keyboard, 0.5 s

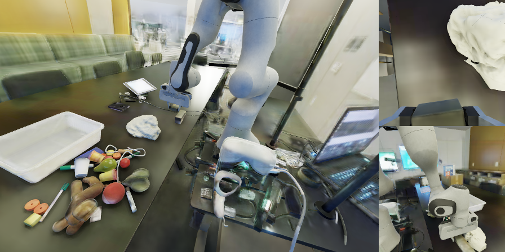R -35 428 858, 1 100 0, -92 1 39, 45. Camera 587, 8 54 84, 99 -14 0

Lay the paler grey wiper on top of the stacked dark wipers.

> d25 f27 w50 e1 x5
